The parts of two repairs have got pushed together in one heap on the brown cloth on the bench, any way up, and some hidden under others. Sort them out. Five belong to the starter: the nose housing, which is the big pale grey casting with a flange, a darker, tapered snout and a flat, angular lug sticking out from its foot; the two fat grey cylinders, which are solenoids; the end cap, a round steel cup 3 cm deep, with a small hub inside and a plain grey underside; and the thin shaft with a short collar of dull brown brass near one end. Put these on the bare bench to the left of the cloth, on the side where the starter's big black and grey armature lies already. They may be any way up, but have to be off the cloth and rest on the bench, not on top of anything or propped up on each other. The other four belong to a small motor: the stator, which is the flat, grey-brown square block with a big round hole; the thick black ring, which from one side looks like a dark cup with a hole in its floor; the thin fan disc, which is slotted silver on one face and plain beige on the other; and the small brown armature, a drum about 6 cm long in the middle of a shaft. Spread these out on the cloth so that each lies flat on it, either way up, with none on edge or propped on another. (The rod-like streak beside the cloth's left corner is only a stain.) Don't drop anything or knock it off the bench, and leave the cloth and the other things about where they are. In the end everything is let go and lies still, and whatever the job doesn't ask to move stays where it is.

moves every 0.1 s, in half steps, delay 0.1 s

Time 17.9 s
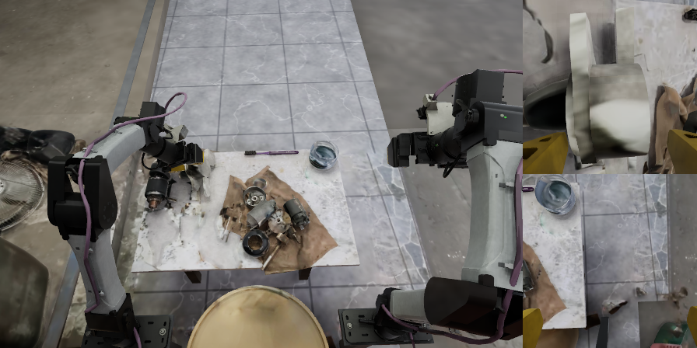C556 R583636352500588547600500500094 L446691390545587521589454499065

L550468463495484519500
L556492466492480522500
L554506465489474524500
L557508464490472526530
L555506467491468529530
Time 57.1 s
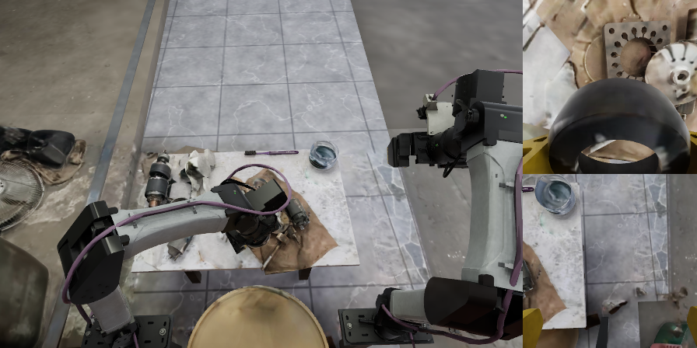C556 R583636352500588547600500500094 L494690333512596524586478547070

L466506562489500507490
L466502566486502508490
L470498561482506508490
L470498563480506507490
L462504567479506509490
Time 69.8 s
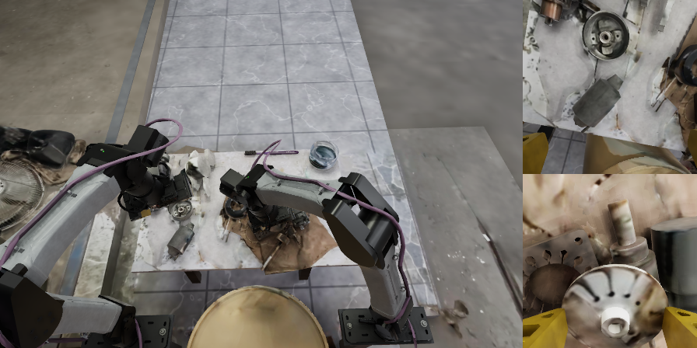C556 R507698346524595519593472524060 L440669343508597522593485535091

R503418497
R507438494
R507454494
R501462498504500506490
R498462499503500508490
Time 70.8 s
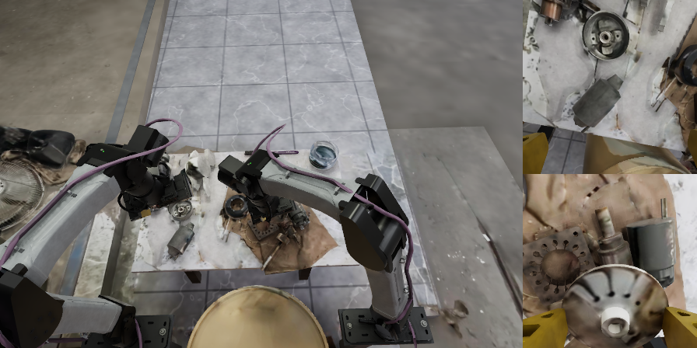C556 R508687346522595521594473523060 L440669343508597521593485535091

R499506497
R499506497
R499506497
R500506500
R500506500
R500506500
R498506499
R500506500
R500506500
R500506500
R500506500
R500506500
R500504500
R499506497
R500504500
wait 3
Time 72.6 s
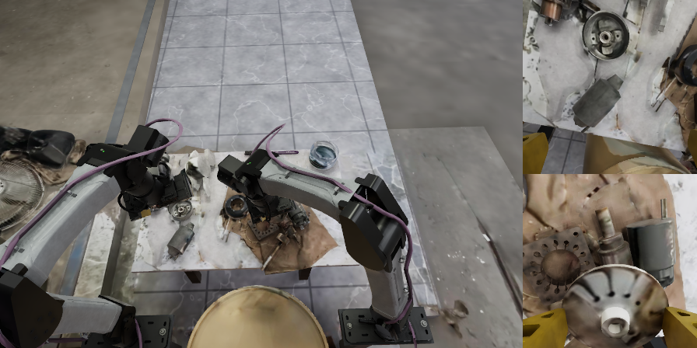C556 R508687346523595520593473523060 L440669343508597521593485535091

hold
R494508528500502506490
R490516556498506510490
R488516566499506513490
R481514578500506517490
R477510579499504521490
R471508581500504523490
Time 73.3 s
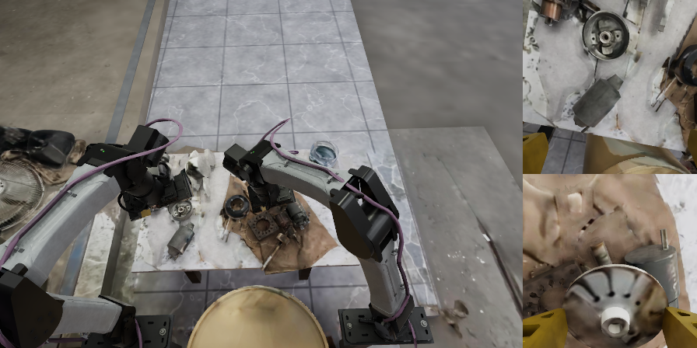C556 R507692358519597518596478517060 L440669343508597521593485535091

R474516586500506523490
R474520584498506523490
R473520582498504523490
R474528574498504523490
R477532560497502520490
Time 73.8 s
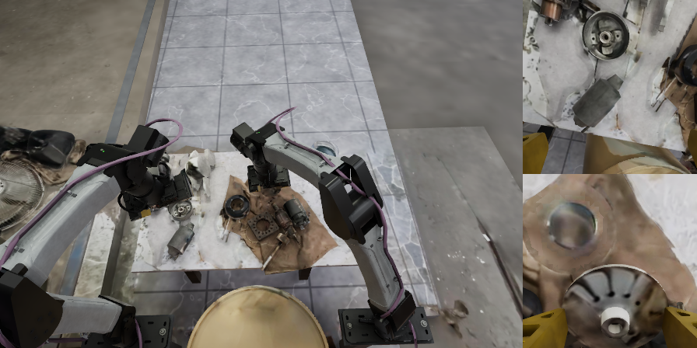C556 R504698374509598515599490509060 L440669343508597521593485535091

R478532547497502518490
R478528541498500516490
R480516529501498513490
R483512521502496511490
R486510514503496508490
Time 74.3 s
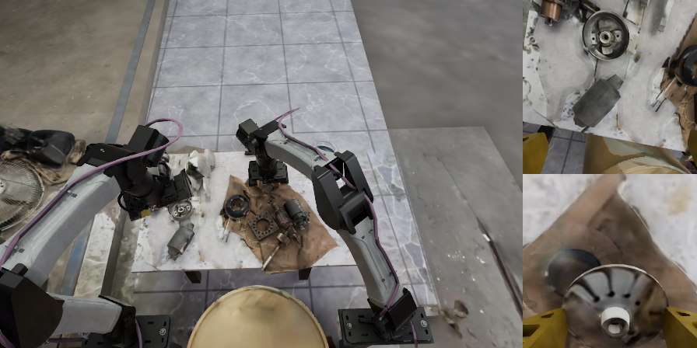C556 R503705380503599512600496506060 L440669343508597521593485535091

R489514511503496508490
R493520508
R497524503
R496522505
R496522505
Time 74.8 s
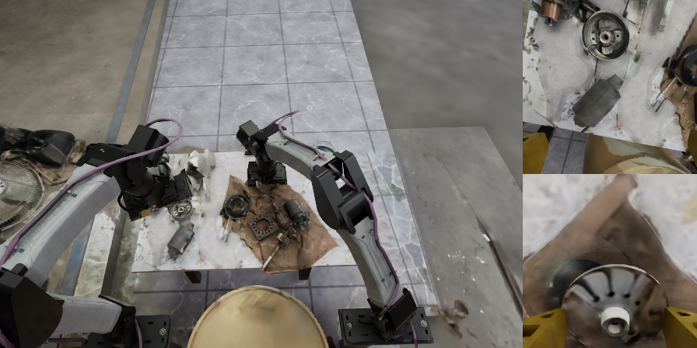C556 R502707381501599514600498506060 L440669343508597521593485535091

R496520505
R499516504
R499510504
R499508502
R499506502
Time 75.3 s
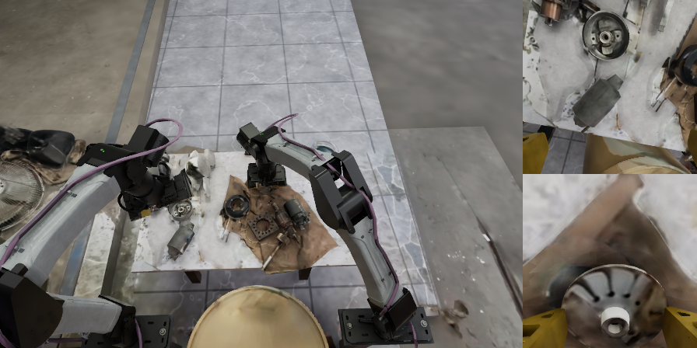C556 R502709381501599514600499506060 L440669343508597521593485535091

R499506502
R500504500
R500504500
R500504500
R500504500
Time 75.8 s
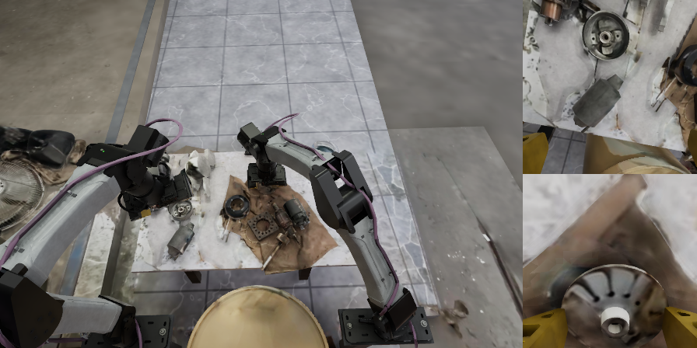C556 R501709381499599514600500507060 L440669343508597521593485535091

hold
hold
R500504500501500498522
R500504500499500497522
R500502500499500497520
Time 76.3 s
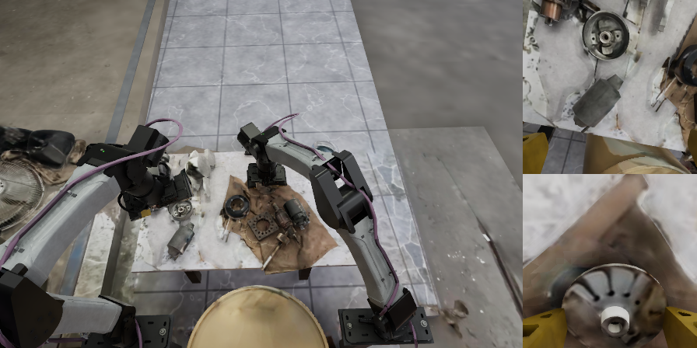C556 R501710381499599513600500508080 L440669343508597521593485535091

hold
hold
hold
R501474496 L527510495499508504460
R503450493 L556520489499516508460
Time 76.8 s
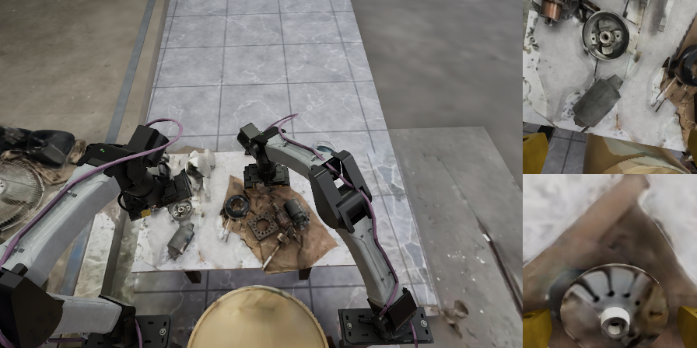C556 R501710381500599513600499508080 L441669343507597521593485535073

R503442493 L563522487499518508466
R523428483504502501500 L566524489500520511487
R544420474507502503500 L562524494502520511493
R557408464507500503500 L566524495503522514500
R563400470512500507500 L570522496504526512500
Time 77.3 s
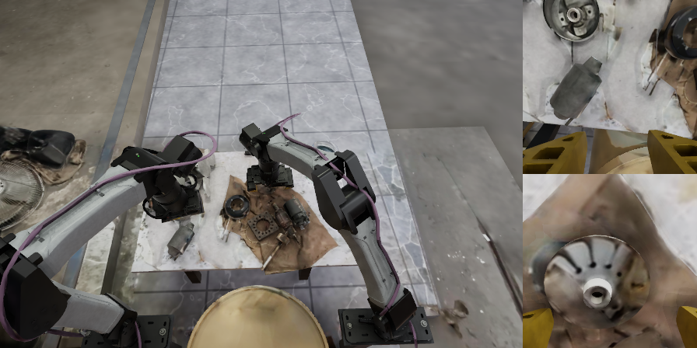C556 R507706375503600508600496508080 L455674338504599516598494518039

R564404477516500508500 L566518500504524512500
R571418469515500506500 L563518498504524512500
R550438480513498505500 L542512501505516510500
R548442482513498505500 L541512498503518510500
R553442479513498505500 L545512500503520510500
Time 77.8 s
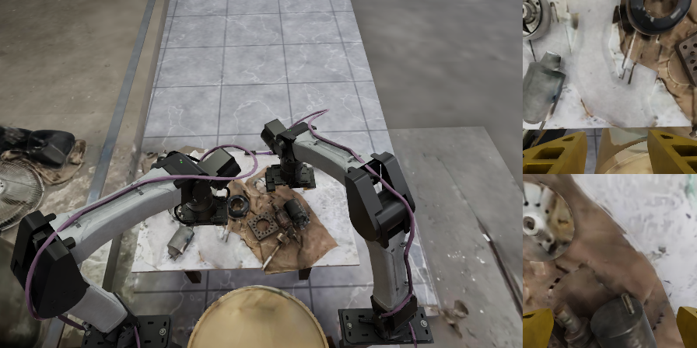C556 R519696370502599512600497507080 L468678336499599515600500501039

R568438468513498505500 L557516496501526513500
R553440477513498505500 L541516494500522511500
R551438479515498506500 L540516491498524512500
R555444474513496505500 L540516491498524512500
R569446460509498504500 L552518492497530514500
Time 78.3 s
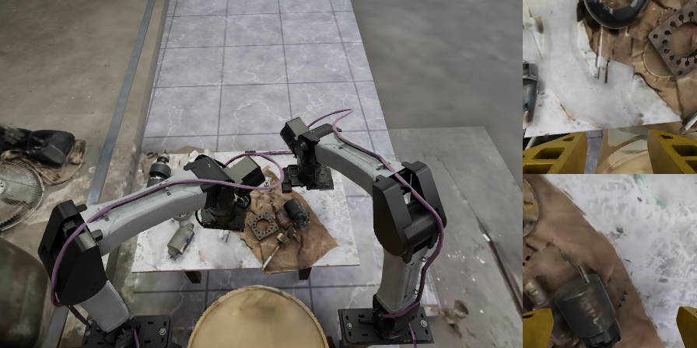C556 R530690364501599514600498507080 L478681335497599514599505489039

R553448473509498504500 L538518489498524512500
R551446472511498504500 L537518488497526514500
R556450466509496504500 L539518487496526516500
R570452452507496503500 L552520488496530516500
R554454465509498504500 L535520486495526513500
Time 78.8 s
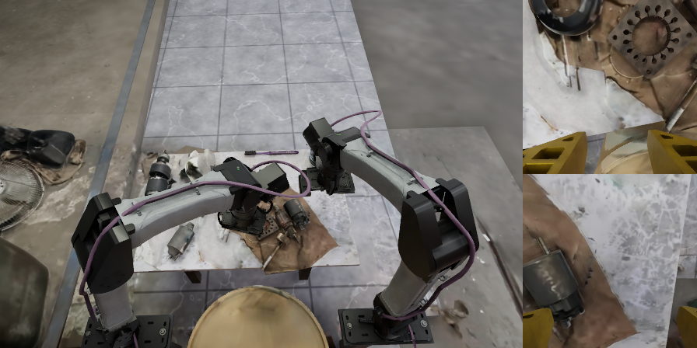C556 R543684358502599517600498506080 L490685334494599514596509473039

R550454463509496504500 L534520483494526515500
R552458460507494505500 L540520485494526517500
R566456450505494504500 L558524483494530517500
R552460460505496504500 L539524483494526515500
R545460459507494505500 L532524478492524516500
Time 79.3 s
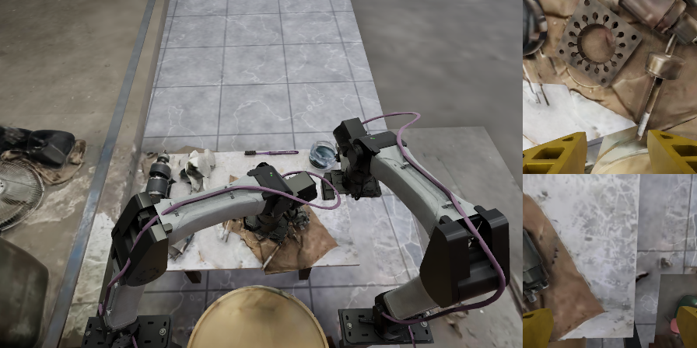C556 R555678353502598519600498504080 L501688332492599512591513459039

R540466462505494504500 L529520481492522516500
R542470458505494504500 L540520485492522514500
R540468462505496504500 L532524484492520514500
R522476470505494504500 L513518482492516514500
R514480473503494503500 L495512485495510513500
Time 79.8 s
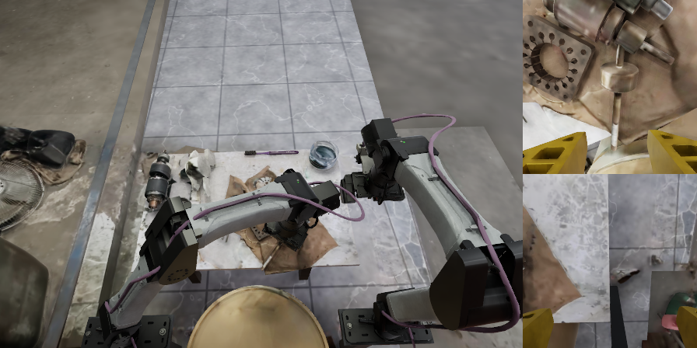C556 R565673348502598521600497505080 L512692330489599511584515448039

R512482475505494504500 L486506491496506509500
R514480475505496504500 L486504492496506509500
R513478477507496505500 L488506493497506507500
R510480478507496505500 L488506493497504507500
R510480480507496505500 L491506495498504506500
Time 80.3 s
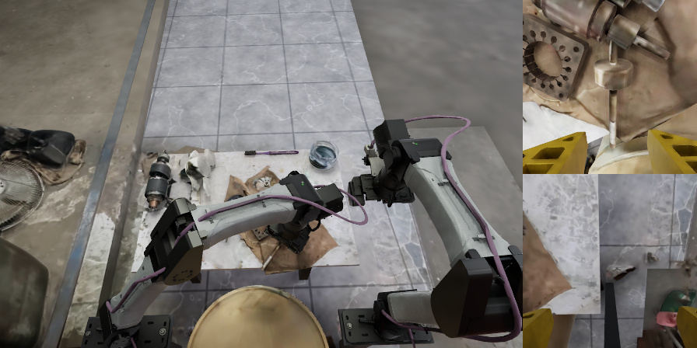C556 R568671346502598520600497506080 L511692329487599510583517446039

R508482479507496505500 L493506495
R505482481505496504500 L495506496
R500486483505496504500 L496506499
R497486486505498504500 L496506499
R495486490507498505500 L497504501
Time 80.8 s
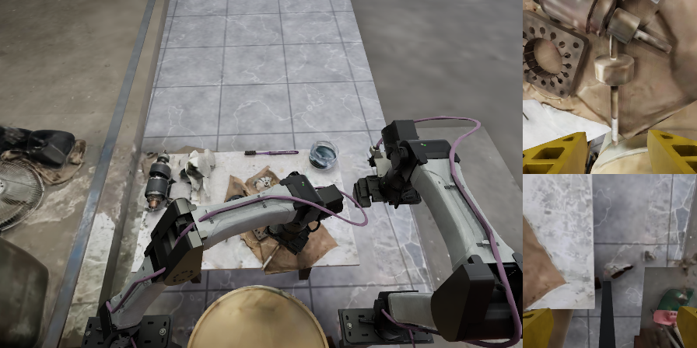C556 R570671344502598520600497507080 L510692328485598509582517445039

R495486492507498505500 L497504501
R495486492509498505500 L498504499
R495486492509500505500
R495488492507500505500
R495494496
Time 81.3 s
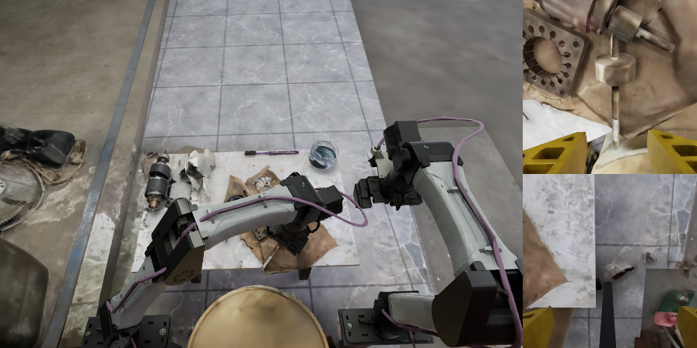C556 R570669343500597523600498507080 L510693328484598509581518445039

hold
R498504499
hold
hold
hold
L495524502500500500483
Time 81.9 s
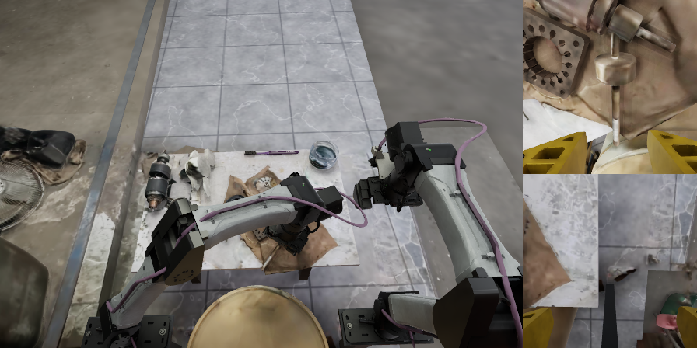C556 R570669343499597523600499507080 L510693328484598509581518445039

L490546503500500500483
L490556503501502498491
L503542510503502493500
L513528516507502488500
L517516517508502486500
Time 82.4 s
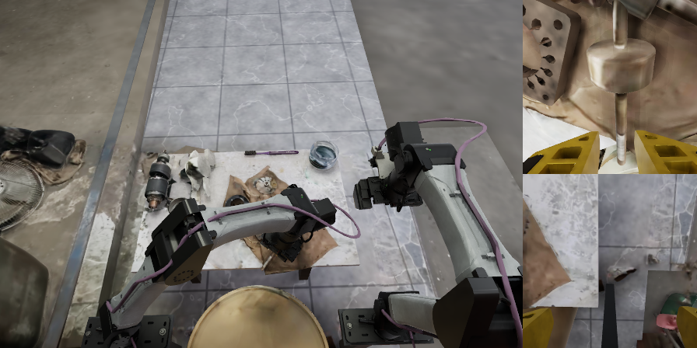C556 R570669343499597523600499507080 L506704326479598507580521444022

L515512516507500488500
L515506516504500489500
L513502516504500489500
L510504514504500491500
L506508513503500493500
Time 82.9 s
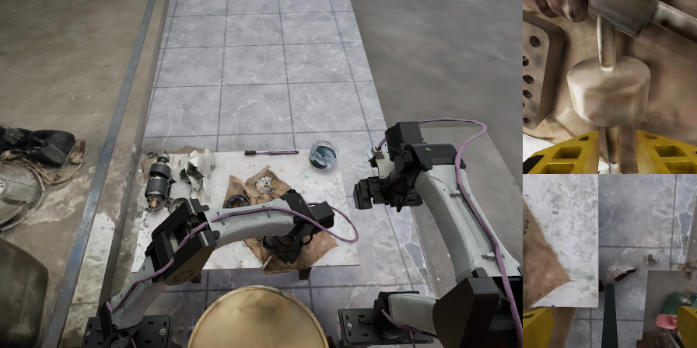C556 R570669343499597523600499507080 L506709327482598508580520443022

L506506513503500493500
L507500515503500493500
L506496513502500494500
L506496513502498494500
L506496513502498494500
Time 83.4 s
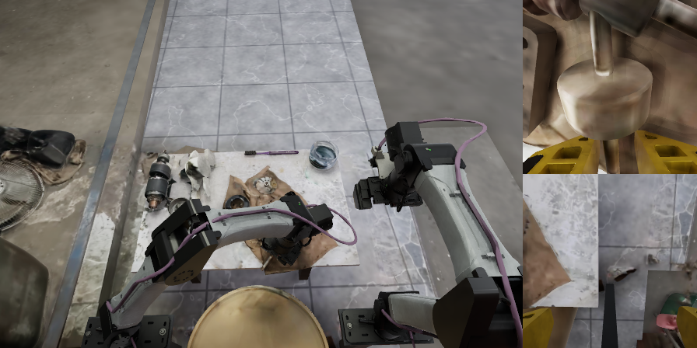C556 R570669343499597523600499507080 L506710327482598509580520443022

L508496514502498494500
L506496513502498494500
L506496513502498494500
L504496512
L505496510
L503496508
L504496506
L505496504
L504496501
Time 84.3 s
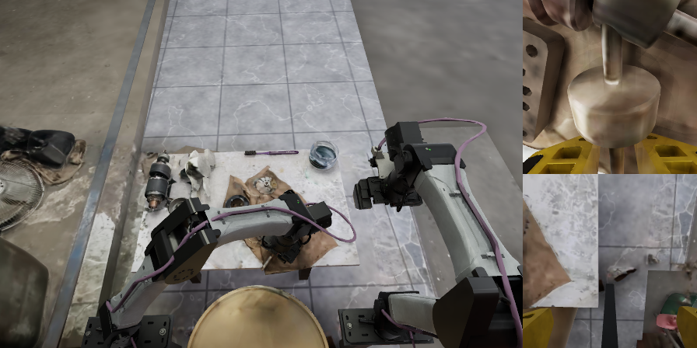C556 R570669343499597523600499507080 L506710328483598509580519443022

L504496501
L504496501
L504496501
L503496499
L503496499
L503496499
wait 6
L499498497500500500478
L501498498500500500478
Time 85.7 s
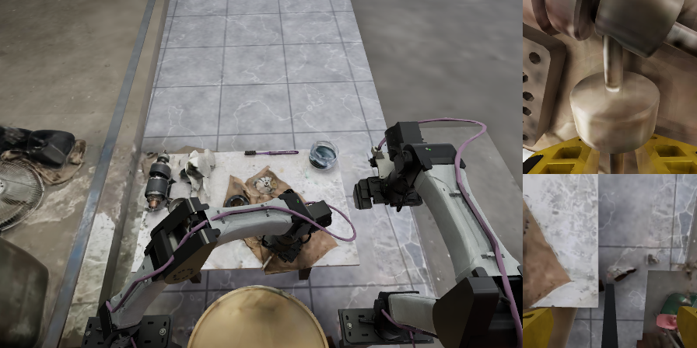C556 R570669343499597523600499507080 L507710329485598510581518444010

L499498497500500500492
L497498497500500500492
L497498497500500500492
L494482493
L492468488
L486442480
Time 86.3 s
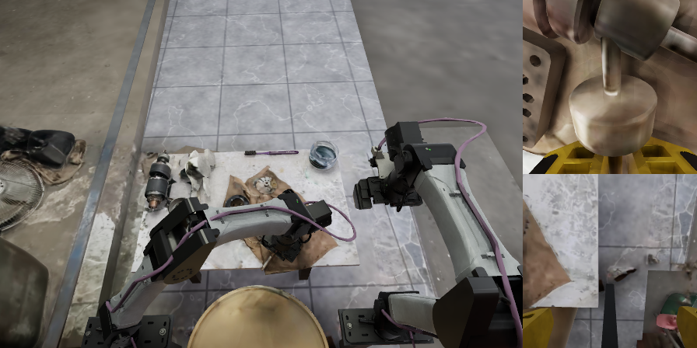C556 R570669343499597523600499507080 L507709329486598510581518444010

L478424473
L475420471
L475424469498500506492
L481452476497500507492
L489472483498498506492
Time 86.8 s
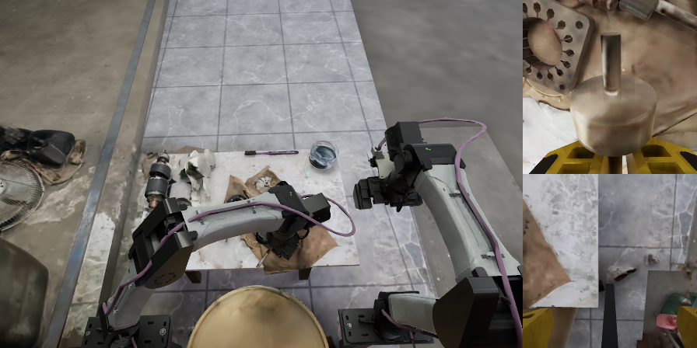C556 R570669343499597523600499507080 L504695326487598511581517444010

L493488489
L497492492
L498492493
L500492494
L501492496
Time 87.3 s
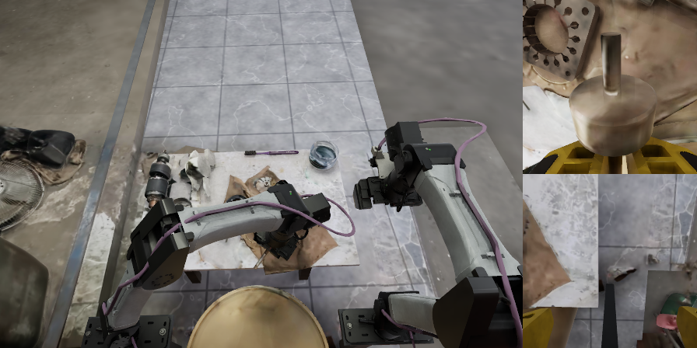C556 R570669343499597523600499507080 L503694325484598510581518444010

L503494499
hold
hold
hold
hold
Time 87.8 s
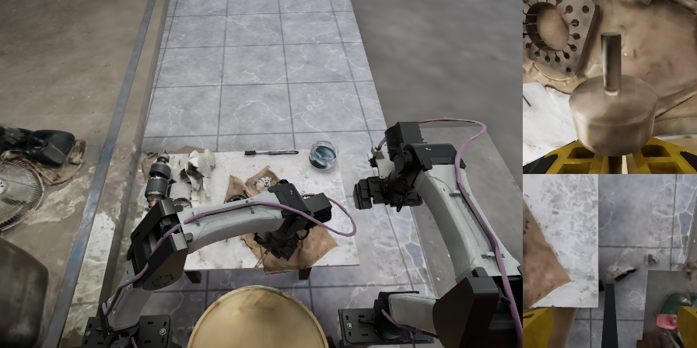C556 R570669343499597523600499507080 L503693324485598510581518444010

hold
L475506514500492500492
L448508530500482500492
L430510538501476498492
L419506551503468497492
L422506554505464493492
L431508547507464494492
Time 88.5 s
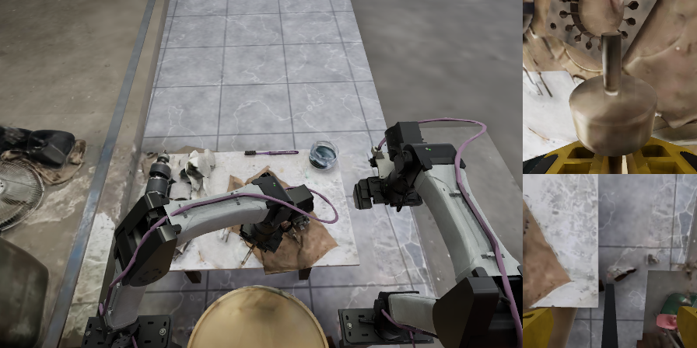C556 R570669343499597523600499507080 L491694330482598507588519456010

L431510547506462496492
L428512548506462496492
L434512544506464496492
L430512544505464498492
L429512546507462498492
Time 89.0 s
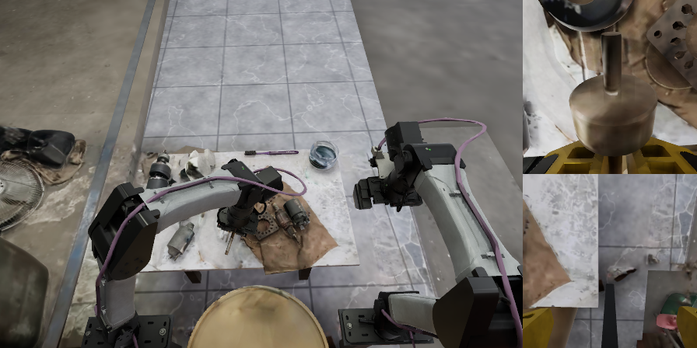C556 R570669343499597523600499507080 L477695338482598505596519479010

L430514544507464498492
L426526543507464498492
L431532540506468500492
L437536536506472500492
L447534533506476500492
